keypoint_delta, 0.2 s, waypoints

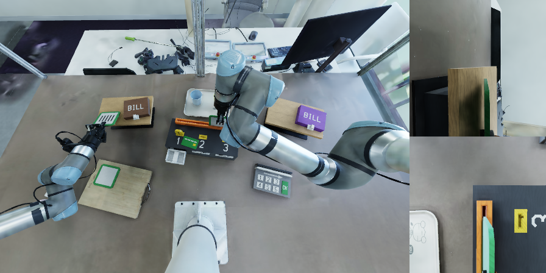R 70 585 315, 0 100 -2, -15 -2 -99, 6. L -552 657 321, -4 38 92, -1 -93 38, 6. Camera 802, -1 94 35, 100 1 0

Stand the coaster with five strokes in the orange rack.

R500500500504501524496499476 L500478497500505498500496503
